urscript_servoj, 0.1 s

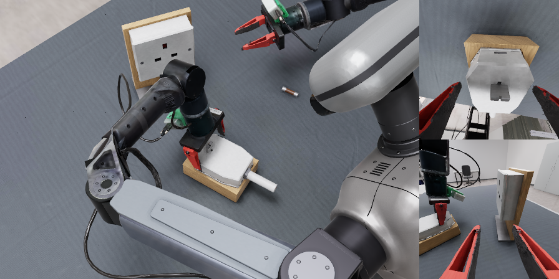R joints 16 128 -81 100 -18 -123, 508 -138 183, 39 91 -14, 92 -39 -1, 41. L joints -29 161 -81 -1 86 -95, 380 82 94, -25 -7 -97, 29 -96 0, 97. Camera -28 461 1132, 36 -33 -87, -68 -73 0
servoj([0.2796, 2.2314, -1.4056, 1.7462, -0.3184, -2.1429]) # right
rq_move(148) # right
servoj([-0.5076, 2.8031, -1.4198, -0.0188, 1.5019, -1.6636]) # left
rq_move(4) # left

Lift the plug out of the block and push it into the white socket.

servoj([-0.4864, 2.8141, -1.4371, 0.0017, 1.5037, -1.6485]) # left
rq_move(0) # left
